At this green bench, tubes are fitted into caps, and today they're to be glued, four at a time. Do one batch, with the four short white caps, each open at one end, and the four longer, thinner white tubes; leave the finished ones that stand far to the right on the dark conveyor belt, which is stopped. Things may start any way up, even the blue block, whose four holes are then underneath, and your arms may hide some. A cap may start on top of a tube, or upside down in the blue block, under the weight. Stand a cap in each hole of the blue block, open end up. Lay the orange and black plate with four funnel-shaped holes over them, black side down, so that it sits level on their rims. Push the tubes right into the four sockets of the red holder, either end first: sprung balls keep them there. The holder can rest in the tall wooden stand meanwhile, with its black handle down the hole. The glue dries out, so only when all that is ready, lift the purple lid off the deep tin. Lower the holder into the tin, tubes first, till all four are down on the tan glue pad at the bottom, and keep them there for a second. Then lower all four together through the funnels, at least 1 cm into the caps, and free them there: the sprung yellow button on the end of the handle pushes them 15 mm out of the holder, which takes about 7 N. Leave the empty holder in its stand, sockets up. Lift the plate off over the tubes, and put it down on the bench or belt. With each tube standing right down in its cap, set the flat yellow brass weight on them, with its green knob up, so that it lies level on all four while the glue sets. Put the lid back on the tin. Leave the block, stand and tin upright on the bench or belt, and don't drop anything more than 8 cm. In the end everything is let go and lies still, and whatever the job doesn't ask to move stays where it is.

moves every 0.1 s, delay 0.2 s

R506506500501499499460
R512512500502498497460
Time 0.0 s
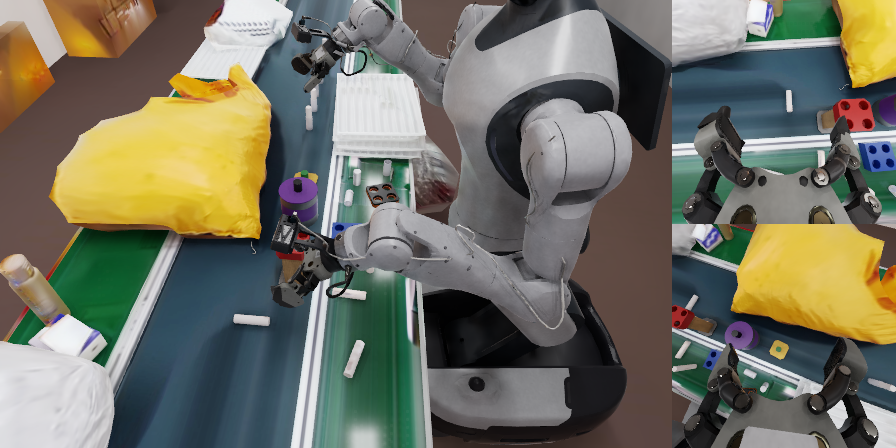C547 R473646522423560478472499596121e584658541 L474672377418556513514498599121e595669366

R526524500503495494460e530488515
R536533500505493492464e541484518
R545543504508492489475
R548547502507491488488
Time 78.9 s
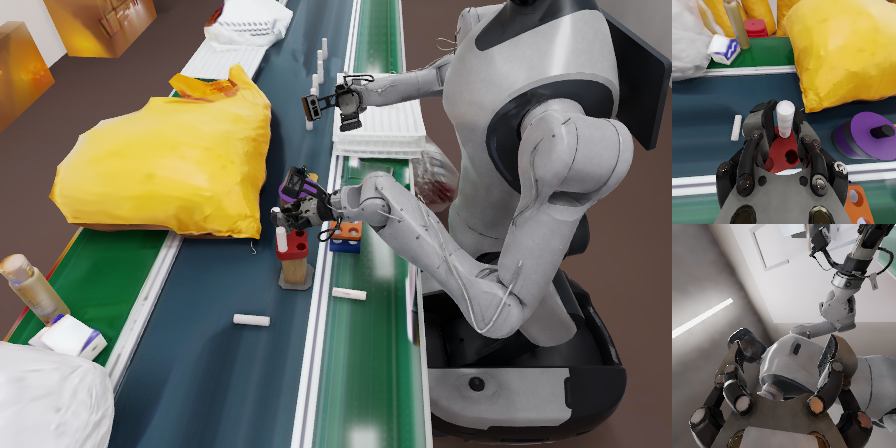C547 R505644482488461409524588459105e591655545 L466679423408535515515497599020e575665354

L505510500
L504512500e511503507
L502510500e509503507
L501507499
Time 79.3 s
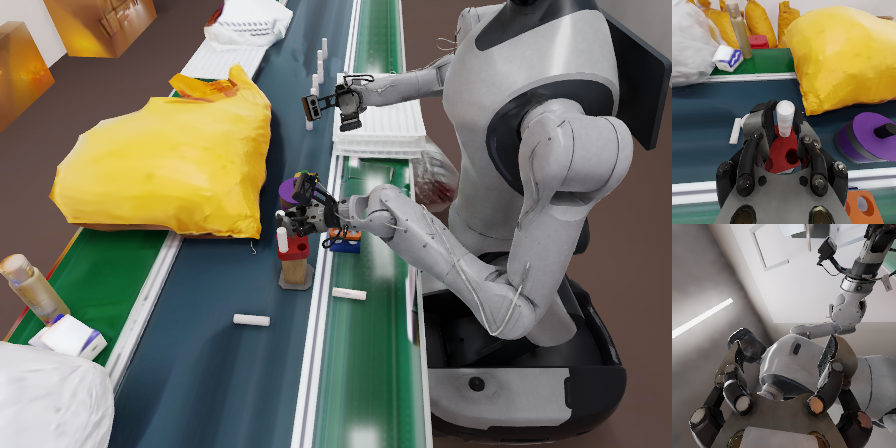C547 R505644482488461409524588459106e591655545 L468682423405525516515497599020e581666354

L500504500
L500502500
hold
hold
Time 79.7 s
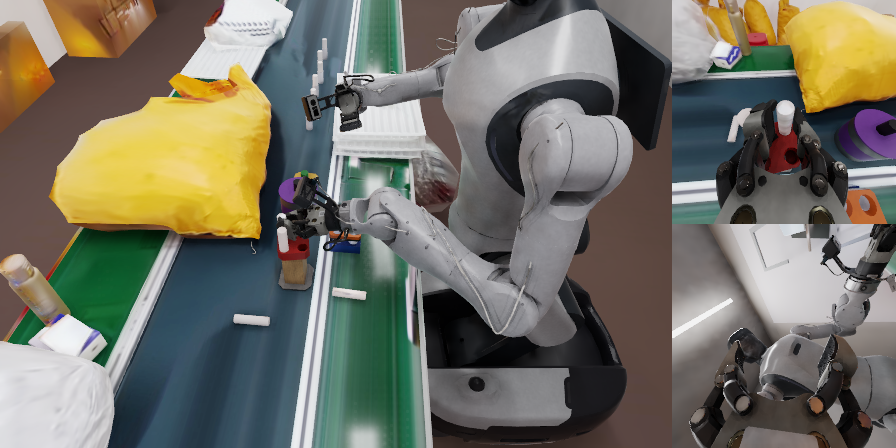C547 R505644482488461409524588459106e591655545 L469684423405526516515497599020e583667356

hold
L500501500500500500514
L500501500500500500510
L500501500500500500508
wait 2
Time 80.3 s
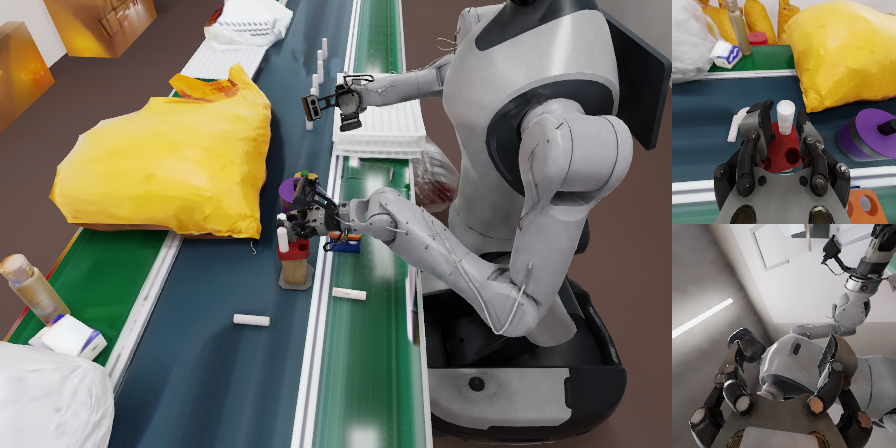C547 R505644482488461409524588459106e591655545 L469684423405526516515497599029e583667356

hold
L505499499
L509497499
L520496494500500498500
L529497490499500496500
L529498478498500490520
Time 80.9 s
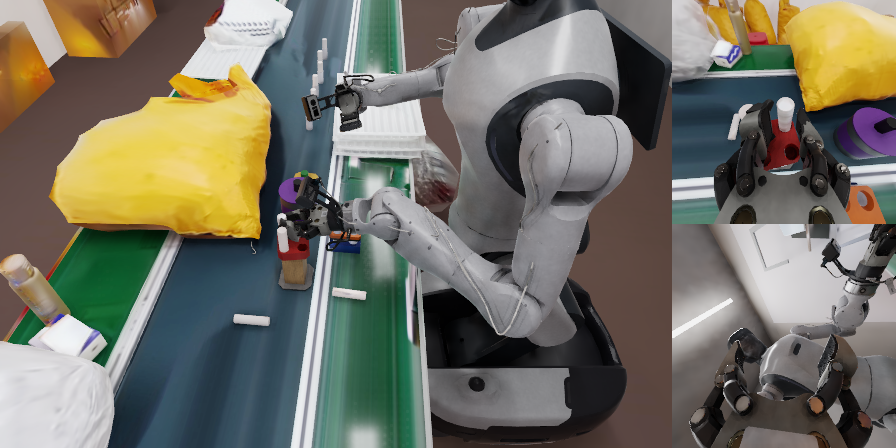C547 R505644482488461409524588459106e591655545 L471683422405526516515496599029e585667354

L524499469498500485520e517491478
L503497456497499482513e500491479
L487499449497499479500
L468502449496498480500
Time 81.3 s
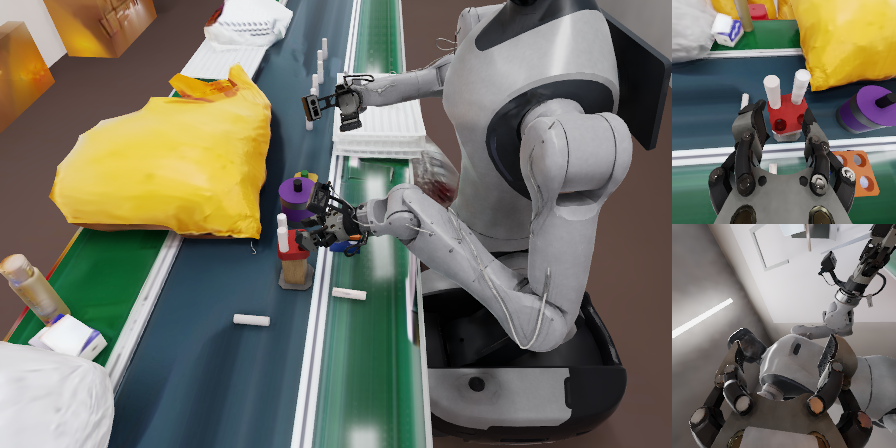C547 R505644482488461409524588459106e591655545 L481684413412544515515496599047e589664347

L456507454496498481500
L454522463496498480500
L454531468496498479500
L459541479497499478500
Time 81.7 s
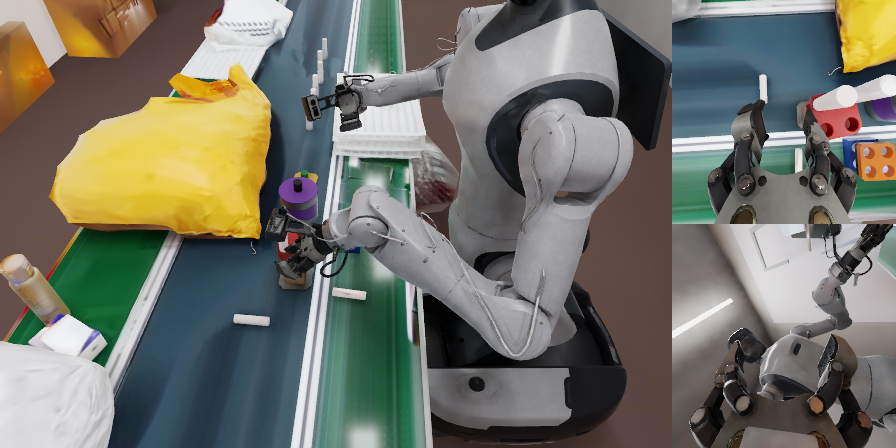C547 R505644482488461409524588459106e591655545 L471689395431571511513497599049e575660343

L461545483497498479500
L467546489497498479500
L470542491497499481500
L478529494498499487500
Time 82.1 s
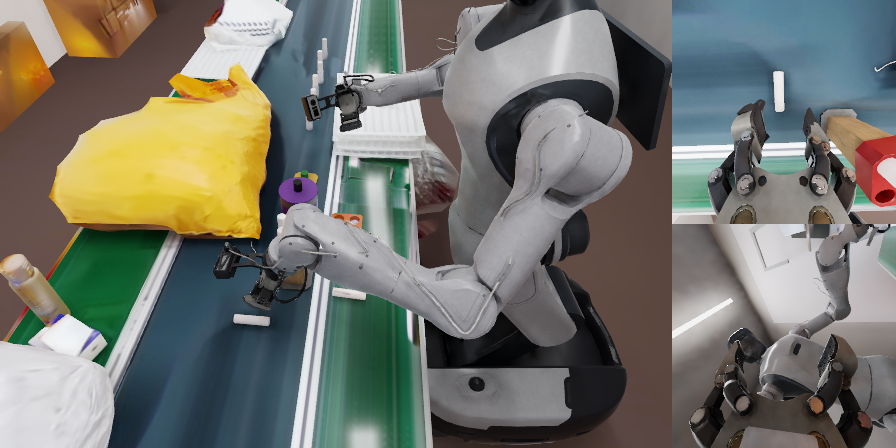C547 R505644482488461409524588459106e591655545 L455707386456590506510498599049e554655351

L485518495498499491500
L492507498499500496500
L496500500
L498498500
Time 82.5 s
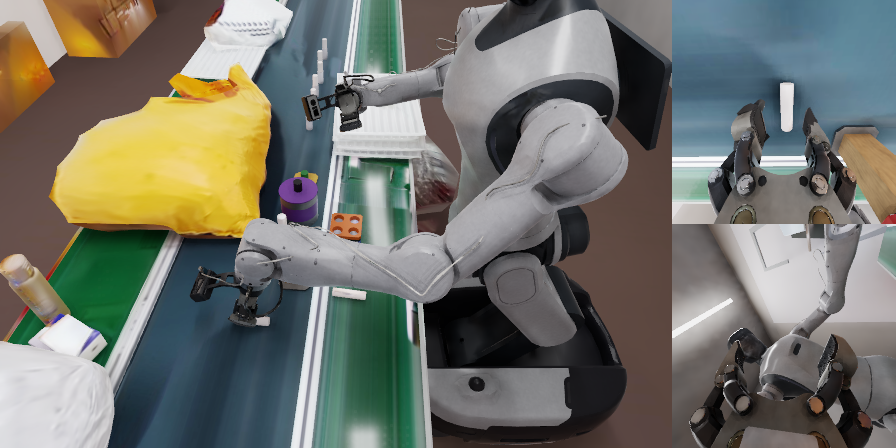C547 R505644482488461409524588459106e591655545 L448719384473596503509499600049e539648361

L498498500
L499499500
L499498501
L499498501
L499498500
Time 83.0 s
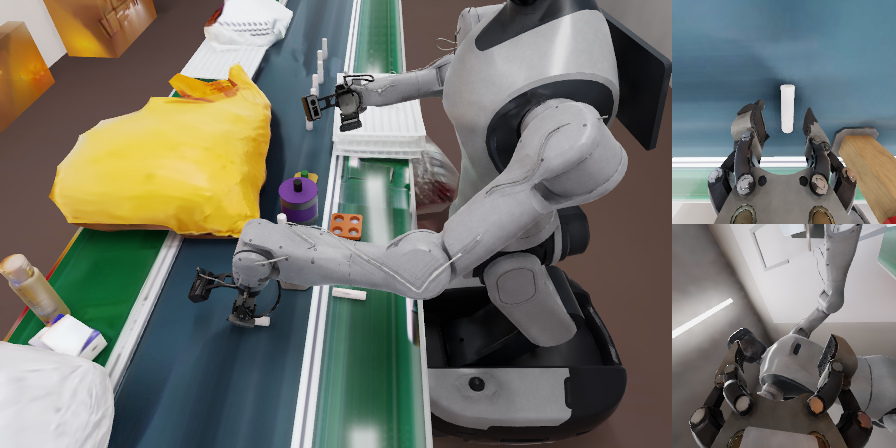C547 R505644482488461409524588459106e591655545 L447719384473596503509499600049e537647362

L499499500
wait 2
L498502501
L498506502
L496511503
L495515503
L495517502
L495516501
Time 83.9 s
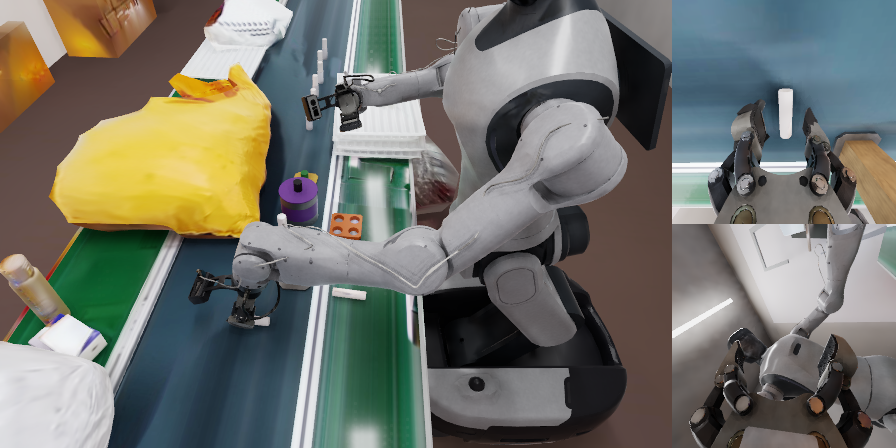C547 R505644482488461409524588459106e591655545 L446723385473596503509499600049e536646364

L496511500
L497506500
L498502499499500500460
L498499499499500500460
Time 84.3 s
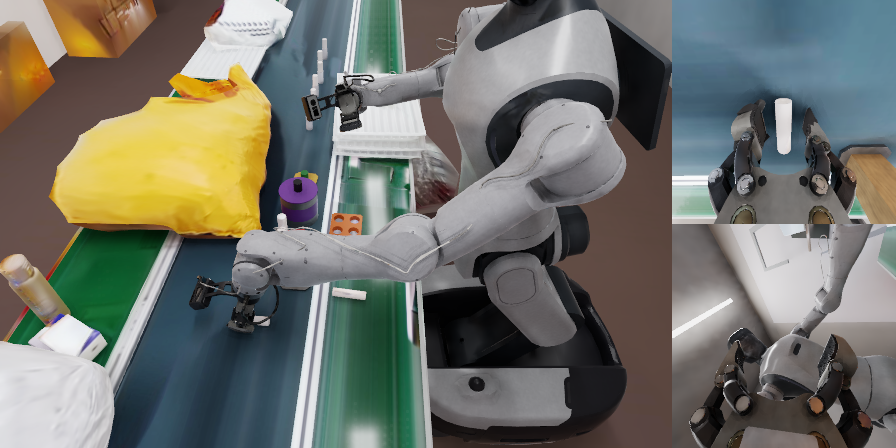C547 R505644482488461409524588459106e591655545 L445729385473596504509499600049e533643369

L499499500500501500463
L499499501500501500481
L499499500500500500481
L499499499500500500481
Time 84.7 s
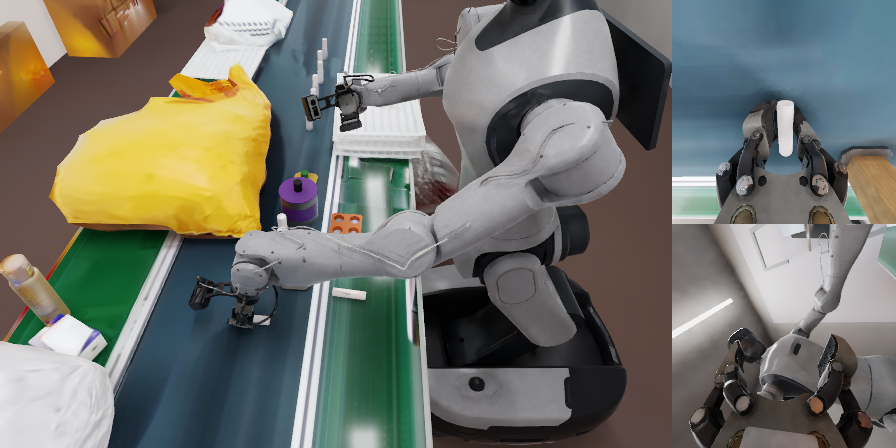C547 R505644482488461409524588459106e591655545 L445729385473596503509499600020e532642370

hold
hold
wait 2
R500503499502500503460 L500494500
R499506498505499507460 L501489500500500501490
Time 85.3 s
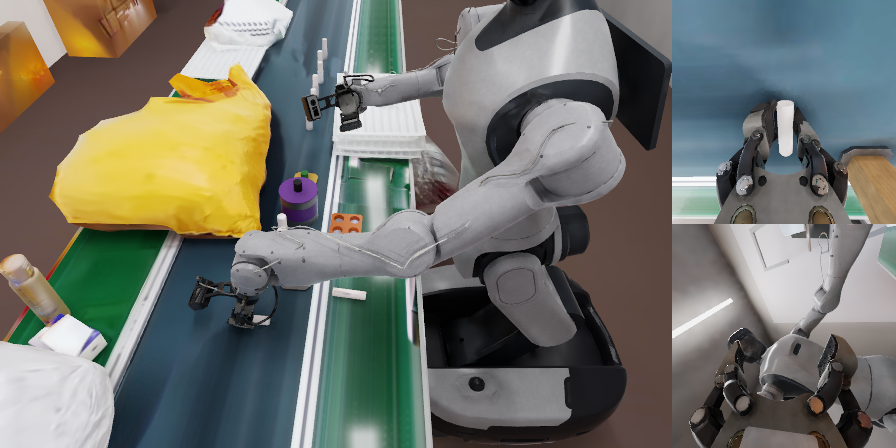C547 R505644482488461409524588459106e591655545 L445729385474596503510499600020e533643370

R498513496509497515460 L506475501499501507490
R497517494512496521475 L512465501499502512490
R495519493514495524487e470491506 L520452504499505520490
R494520492515495526500e469482513 L526445506498506525490
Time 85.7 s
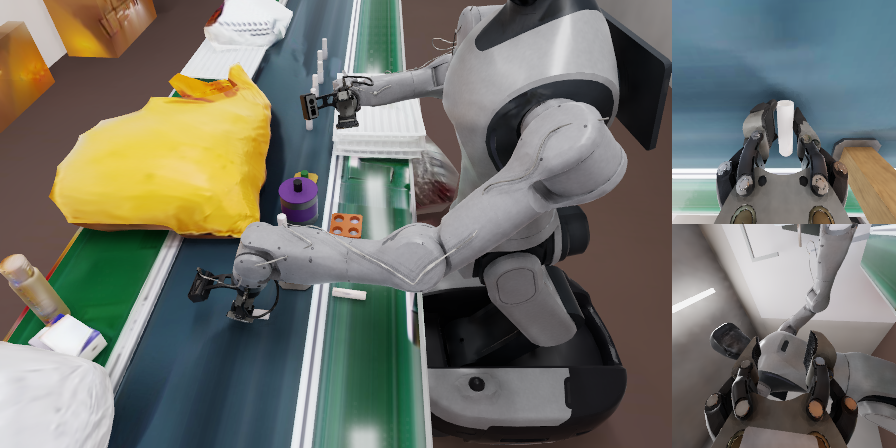C547 R506648480496469405511595469058e586655546 L445721386468595503510500599020e539647363

R495522493517495526500 L532441508498507527490
R496522494517494526500 L534441510498507527490
R495521493516494526500e480485507 L536445513498507527490
R495522493517495527500 L539448517499507527490
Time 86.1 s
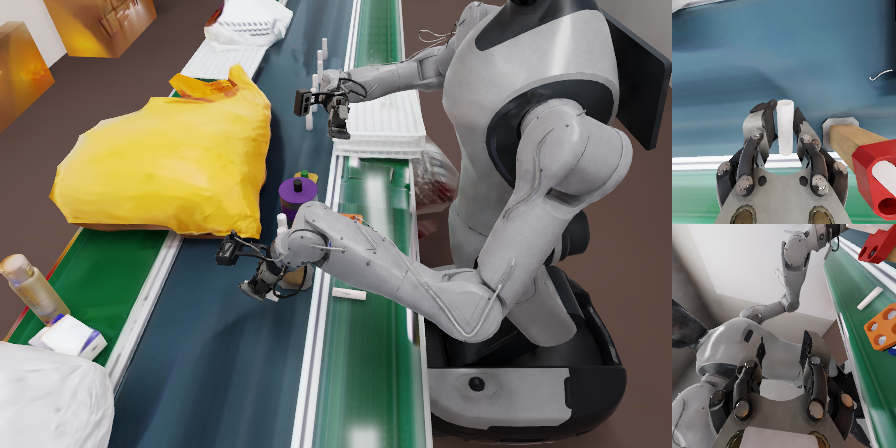C547 R504657477511493401476597490050e576650548 L455699389437577505517507598020e561657346

R495521493516495527500 L545460524499507526490e557504486
R496520492515494527500 L549469530498506526490e556503493
R496520492515494526500e493486508 L544487541499506524490
R497519491515494526500e496485510 L537496548498507525490
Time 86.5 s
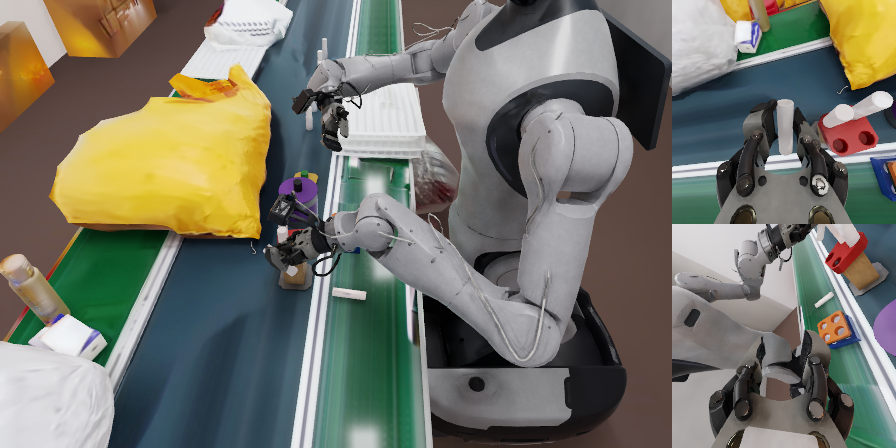C547 R502666475515523404440580510050e570646550 L469678396411545510520517597020e581659338

R498522494517494527500 L518506544499506521490
R497521492516494527500 L502511537499505517490
R498520491515494526500 L493508521499502511490
R498520490515494526500 L492505511499501506490
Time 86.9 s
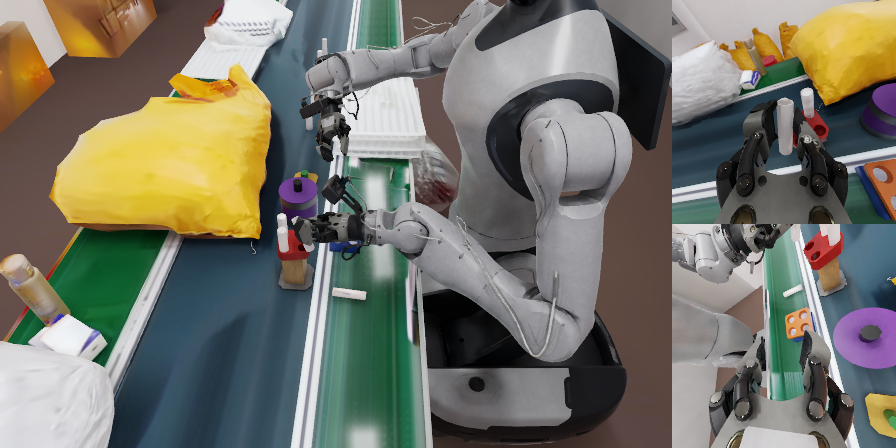C547 R500675472508550414414547520050e570644552 L479676413402512518521526594020e593661342

R498519489514494526500 L494500503500501503490
R499519488514494526500 L498500501
R500520489514494526500e515511495
R500520488514494526500e515507498
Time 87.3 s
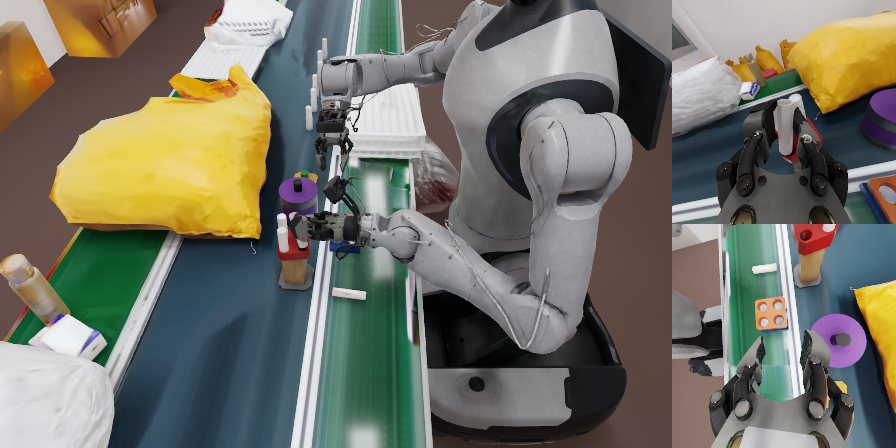C547 R497684469490570429402505519050e574648550 L477678417402504520521528594020e591664346

R501521490514494523500
R502519490513494521500
R503514491508496515500e506498503
R505510492505497509500e501492508
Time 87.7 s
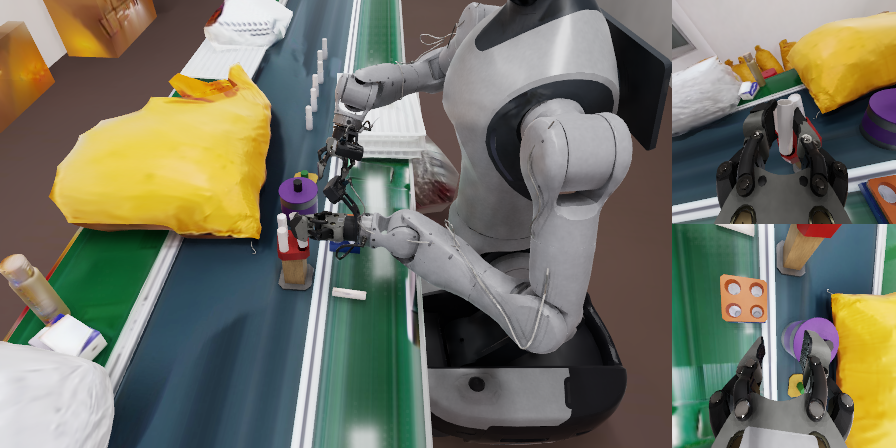C547 R495692466467576444407465507050e579651548 L477678417402504520521528594020e591664346

R502506499504498504500
hold
hold
hold
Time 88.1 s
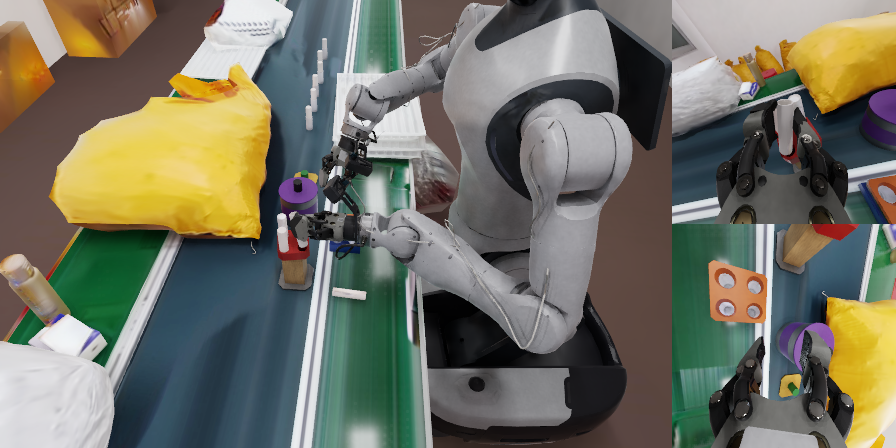C547 R496695464460576448411454502050e581651549 L477678417402504520521528594020e591664346

hold
L500501500
L499502499
L499504500
L499507500
L499507501
L499506503
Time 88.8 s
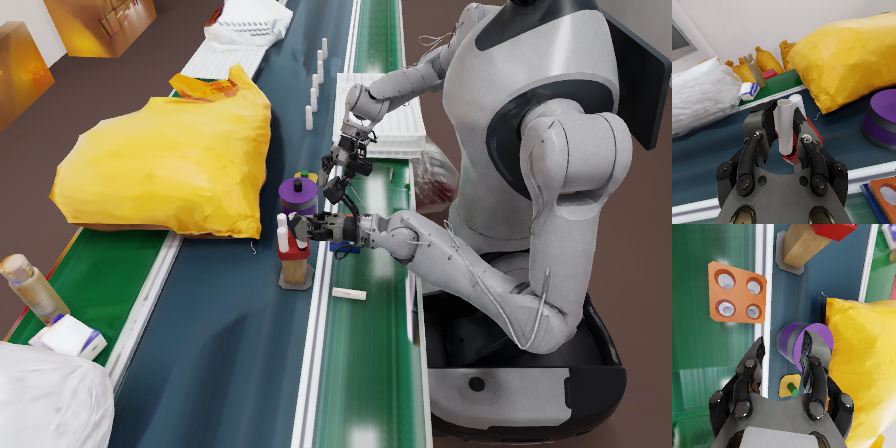C547 R496695464460576448411454501050e581651549 L477678417402504520521528594020e591664346

L499504503502499501490
L499504503503499502490
L501504500505500503490
L503503498508500505490
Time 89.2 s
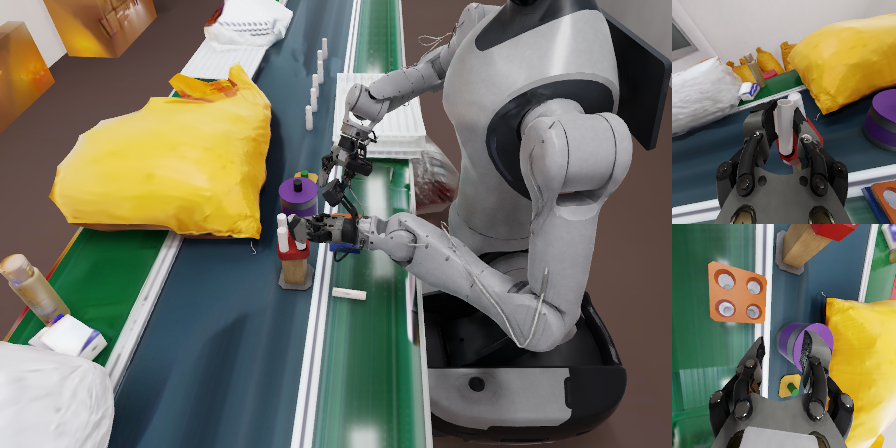C547 R496695464460576448411454501050e581651549 L476680417402502520520527594020e591664348

L504504495509500505490
L505505495510500505490
L505506494510500506490
L505506494510499506490
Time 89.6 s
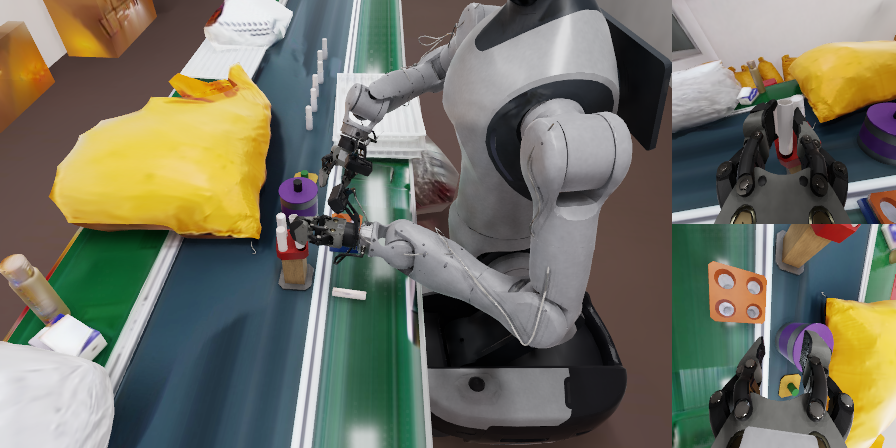C547 R496695464460576448411454501050e581651549 L476679417402491520518517597020e593665350

L505507494510499505490
L505508495509500505490
L504510496507500503490
L504512496505499501490
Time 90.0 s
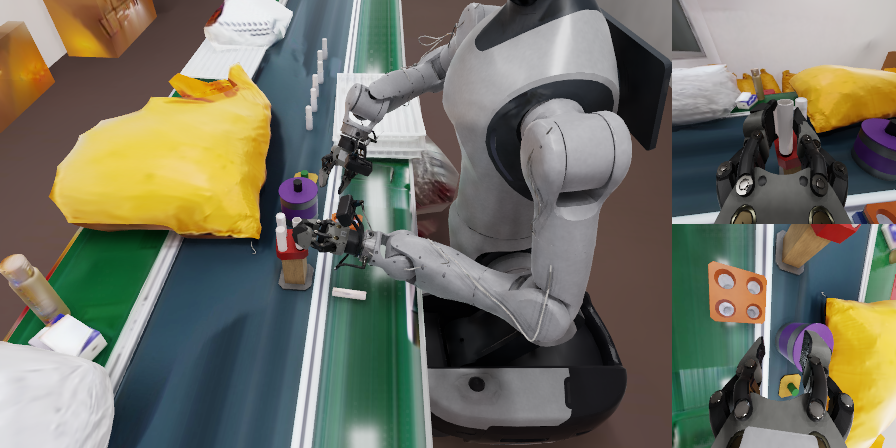C547 R496695464460576448411454501050e581651549 L478679415404477518517505598020e596666354

L503515497
L502517499
L501511500
L501508500
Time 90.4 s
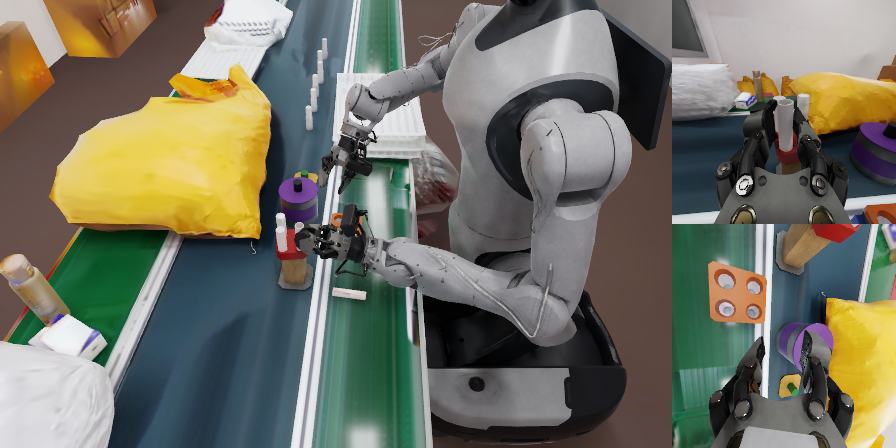C547 R496695464460576448411454501050e581651549 L479682413405473516517500599020e597667357

L501505500
L500504500
L500503500
L500503500
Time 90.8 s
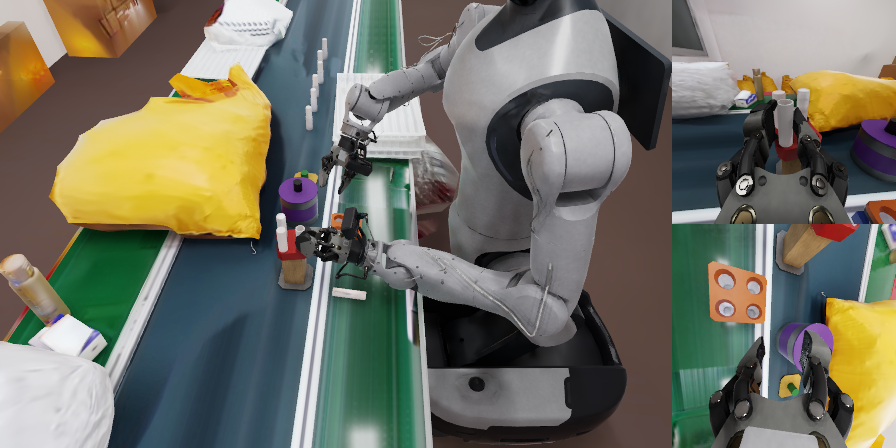C547 R496695464460576448411454501050e580651549 L479683413405473516516500599020e597667357

L500503500
L500503500
L500503500
L501503500
L501502500
hold
L500502500
L500502500
L500502500
R503501493502497501500 L500502500500500500520
R505502486503494501500 L500502500500500500520
R509501469506487502500 L505503500500500500516
R511500458508481504500e465505485 L510500500
R514497446509477504500e455504478 L517499493
R514497444512474505500 L521497486
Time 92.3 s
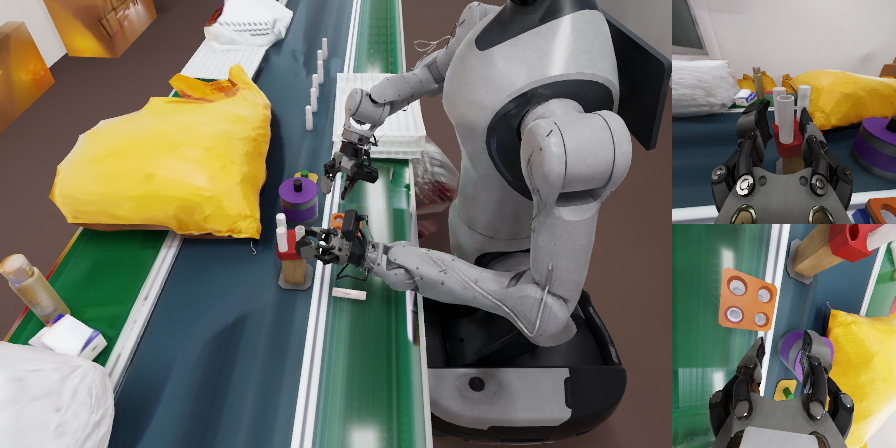C547 R500696456466579449413453486050e575653545 L480685413405474516516499599037e597667357

R514496439511473506500 L518488470
R515497437511473505500e433482463 L513478459
R514504441512473505500e427467461 L506468448
R510510445513473507500 L503465445
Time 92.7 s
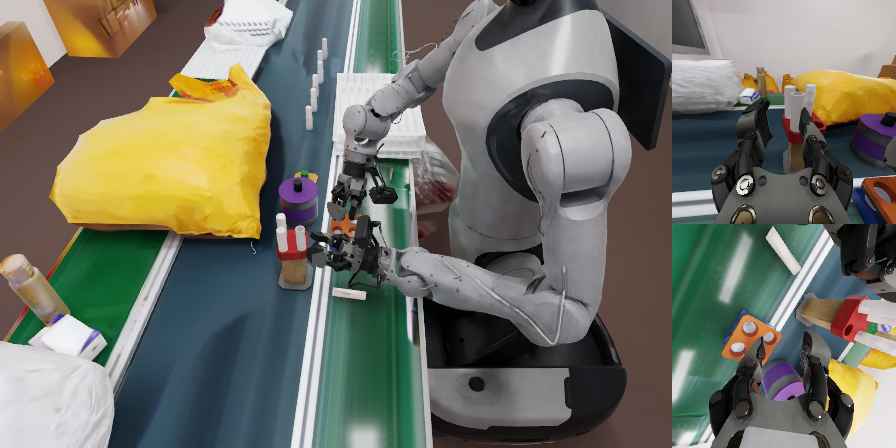C547 R507697433480585452427454449050e556654533 L486682405405474515516499599038e604663350

R510522451513473507500 L502464446
R510530455513472506500e453460439 L502467451
R507536466513475506500e467465441 L502476465
R503536473511478507500 L502483476e510486488
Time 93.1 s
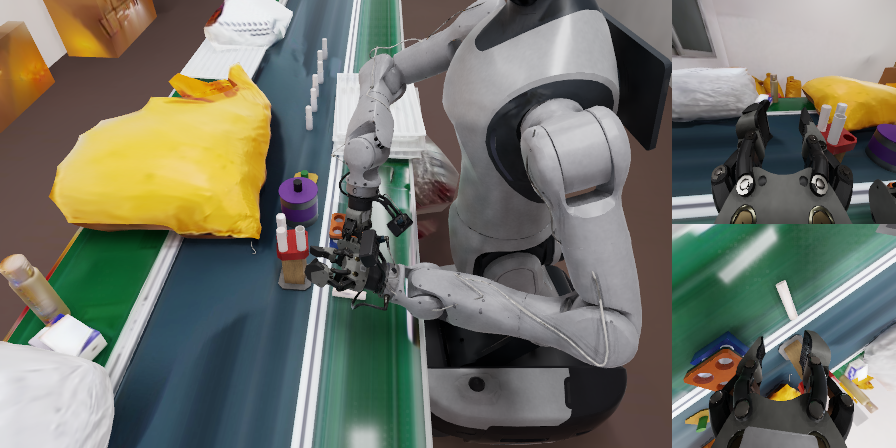C547 R514704412492592461456462419050e532642514 L487670383405474515516499599038e609654335

R503528482508484504500 L502492490e507494497
R503520488506490502500e493482467 L501496496
R499509494503495502500e494485481 L501498502
R498502499501498502500 L501498502
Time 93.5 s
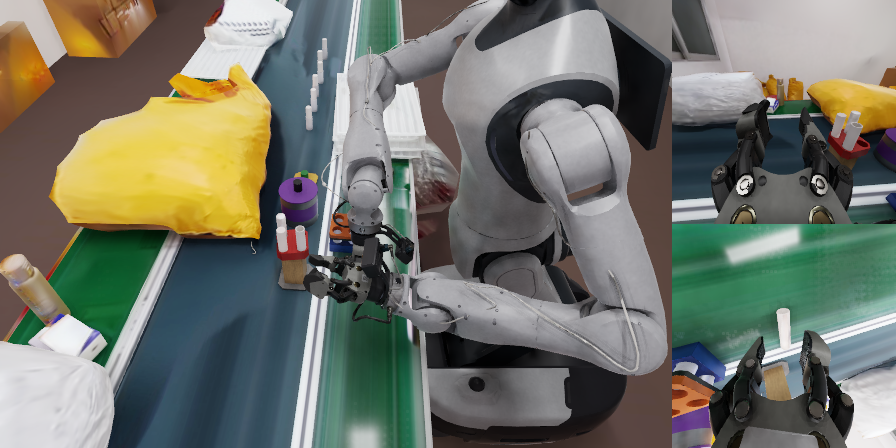C547 R516717402496596472481472406050e524633496 L487664374405474515516499599038e612649330

L501498502
L501498501
L501498501
hold
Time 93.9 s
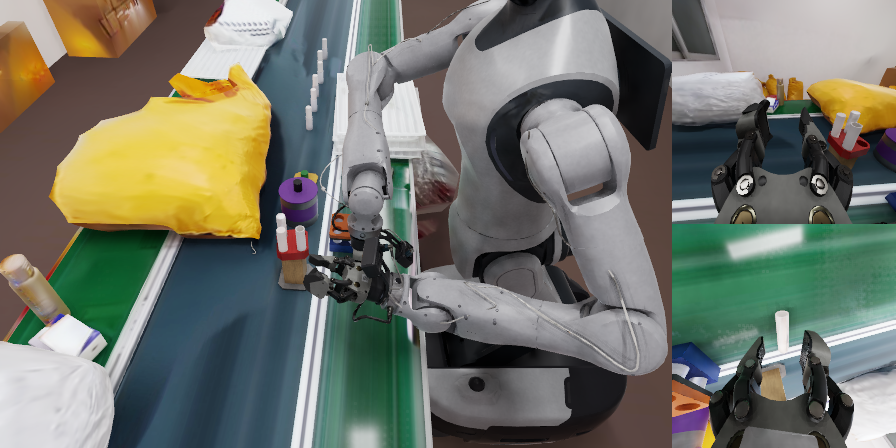C547 R516719402495596473485473405050e523630492 L487664374405474515516499599038e612649330

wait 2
R499505498
R499511497
R500520496e500495484
R502525495e500494479
R499519497
R499513498
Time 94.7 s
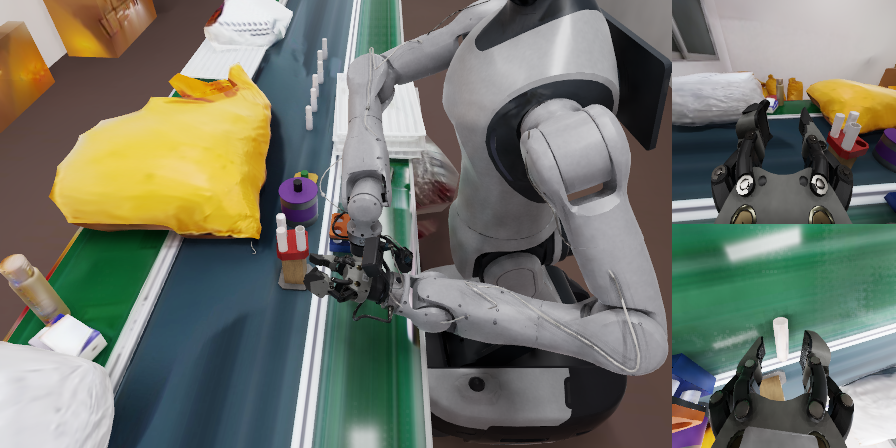C547 R516724400495596472484472405050e523630489 L487664374405474515516499599038e612649330

R500507498501499500460
R501504500501500500460e500496494
R501503501500500500463e499496496
R500501501500499500481
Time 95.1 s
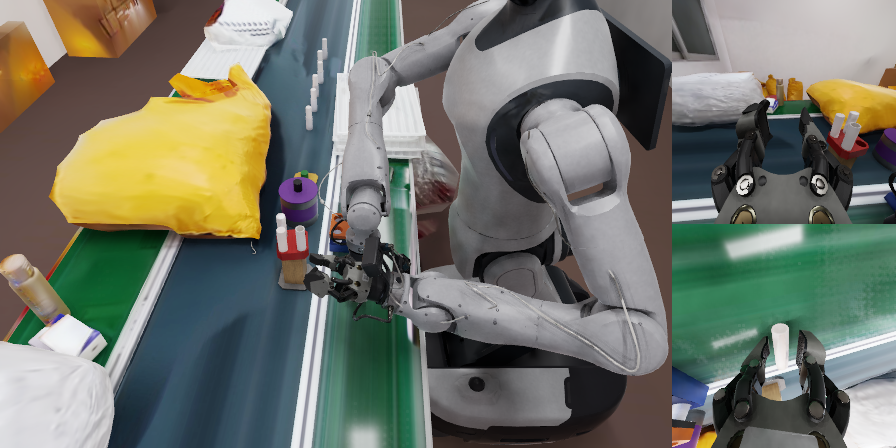C547 R515728399495596473484473405029e523629485 L487664374405474515516499599038e612649330

R500501501501499500481
R500501501501500500481
hold
hold
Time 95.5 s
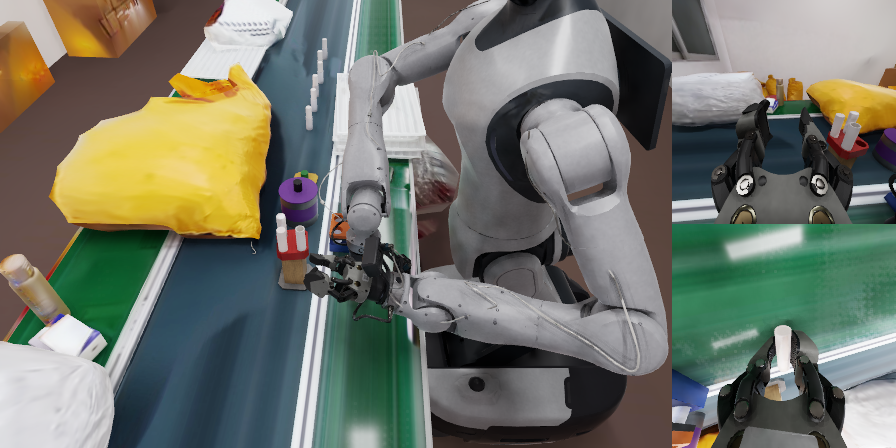C547 R515728399495596473485473405020e523628484 L487664374405474515516499599038e612649330

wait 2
R500497501
R500492501
R499480500494503498490
R497470499490506496490e490482523
R495462502484511493490e491482538
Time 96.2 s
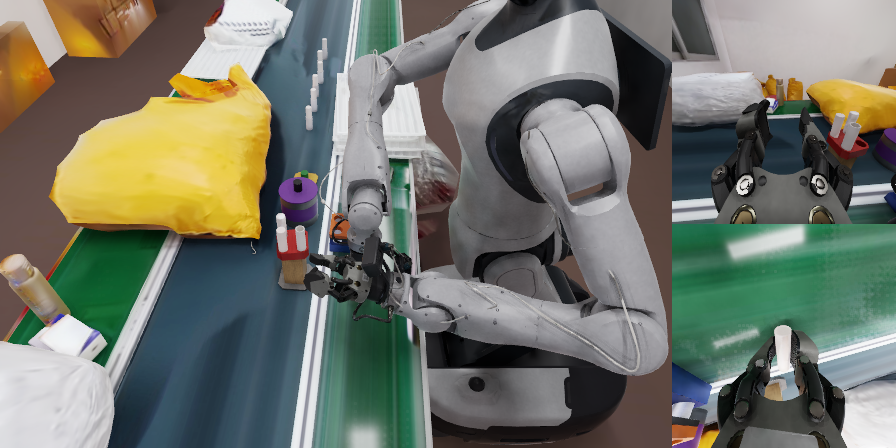C547 R516726399495596473484472405020e523627486 L487664374405474515516499599038e612649330

R492457502480513492490
R492455506478516490490
R492453505476517490490
R492453505476517490490
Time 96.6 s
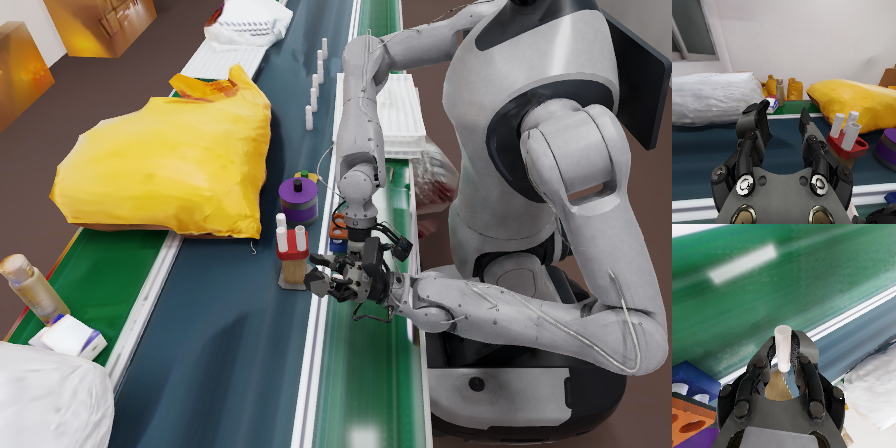C547 R514711399499587451466453418020e521623501 L487664374405474515516499599038e612649330

R493455506476516489490
R490456507476516489490e522515547
R487458510476516489490e525517542
R483461513476517489490
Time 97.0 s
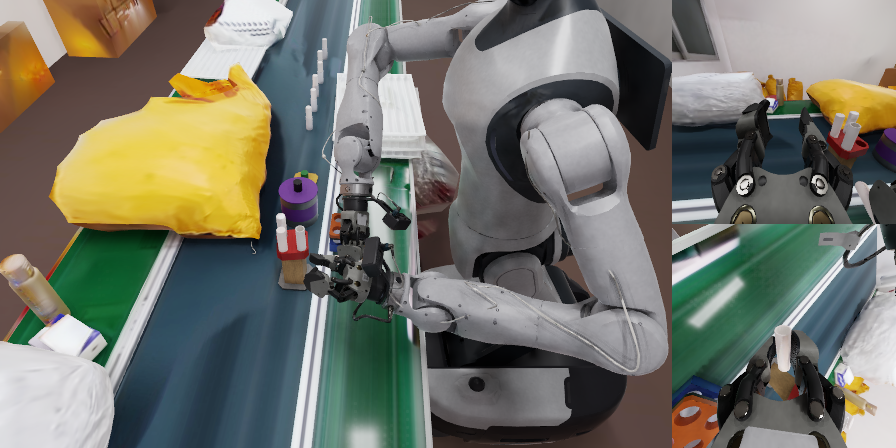C547 R511692400495565424442436449020e526625521 L487664374405474515516499599038e612649330

R479466516476516489490
R472477519476516489490
R467487522477517489490
R463498525478517489490
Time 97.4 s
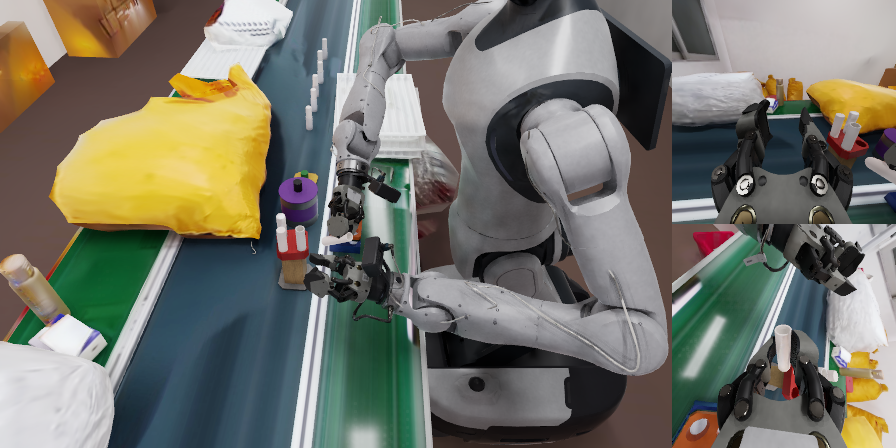C547 R503676405484536408425435487020e535631534 L487664374405474515516499599038e612649330

R463502525477516489490
R467506522481514491490
R474507518485512492490e516523496
R484504510490507495490e511517496
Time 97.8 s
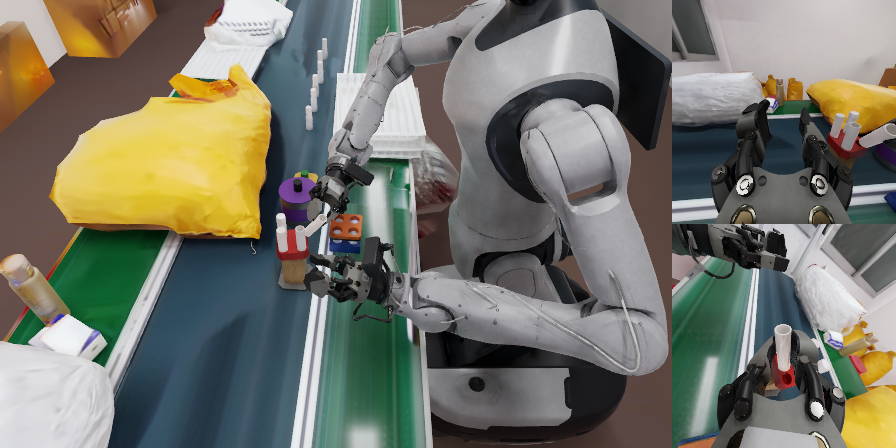C547 R489674415466509406418449525020e543638538 L487664374405474515516499599038e612649330

R492503505494504497490
R497500502497502499490
R499499500
hold
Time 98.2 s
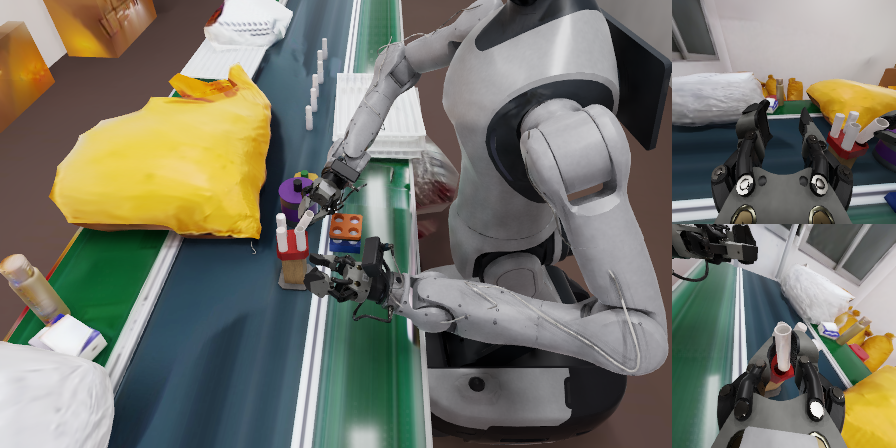C547 R483676419458500409418459539020e547644537 L487664374405474515516499599038e612649330

R499498500
R499498500
R499498500
R499498500
R499498500
R500498500
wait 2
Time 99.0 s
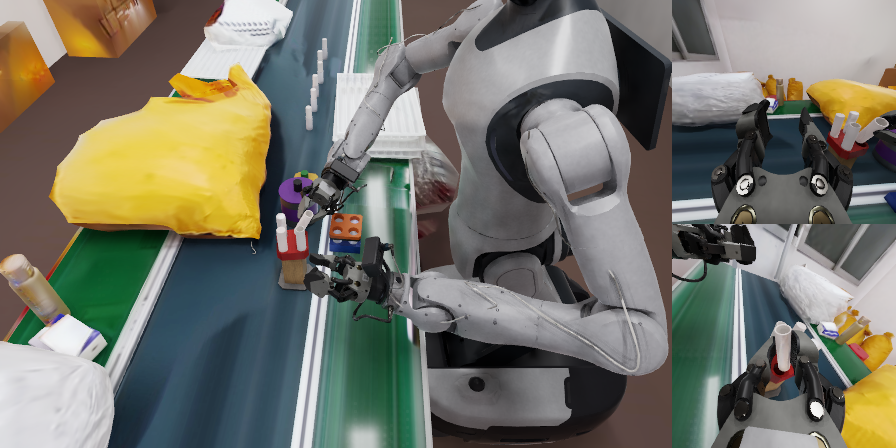C547 R483676419457499410418459539020e547644537 L487664374405474515516499599038e612649330

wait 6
R500501500
R500502501
R500502501
R501503501
R501504501
R502505501
R503505500
R503504499500500498490
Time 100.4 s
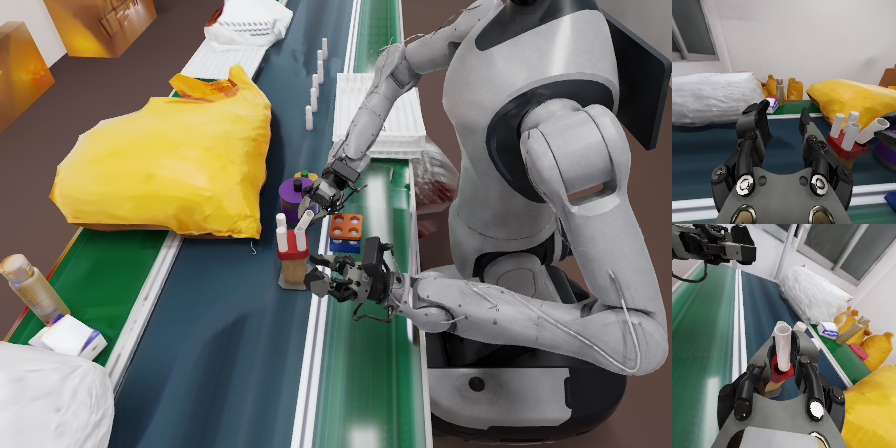C547 R483676419457499410418459540020e547644537 L487664374405474515516499599038e612649330

R503504499499500496490
R500502500498500493490
R498502501496499491490
R496501502495499490490
